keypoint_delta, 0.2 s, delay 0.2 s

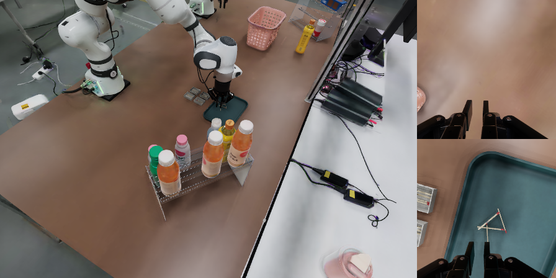R 110 845 844, -1 100 -2, 97 1 -24, 16. L 117 592 1380, 0 100 -8, -99 -1 -13, 18. Camera 884, 5 81 59, 100 -6 0

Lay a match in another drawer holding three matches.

R512520498496501504505501504 L500500500504500501495500500
